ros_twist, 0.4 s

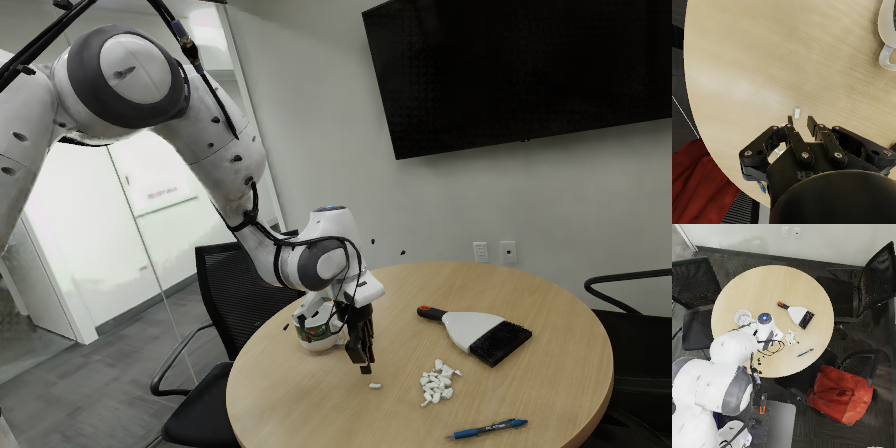R 569 -94 64, 0 0 -100, 96 27 0, 32. Camera -14 -514 560, 79 56 -25, 52 -83 -23

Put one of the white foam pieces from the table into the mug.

twist: {linear: {x: -0.001, y: 0.002, z: -0.021}, angular: {x: 0.00, y: 0.00, z: 0.00}}
gripper: {position: 0.032}
